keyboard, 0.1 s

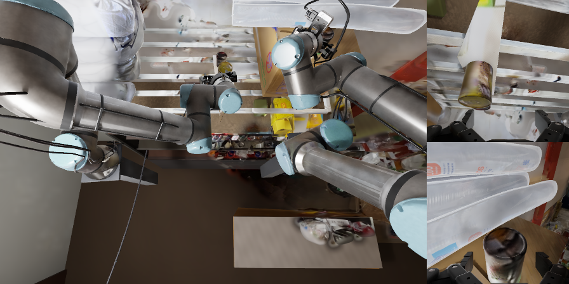R 370 564 539, 62 50 61, 70 -1 -71, 88. L 9 744 529, -15 62 77, -98 -1 -18, 88. Camera 1434, 0 96 28, 100 0 0

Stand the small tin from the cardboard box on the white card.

R> d1 f1 w1 x1 L> a24 r8 s2 x1
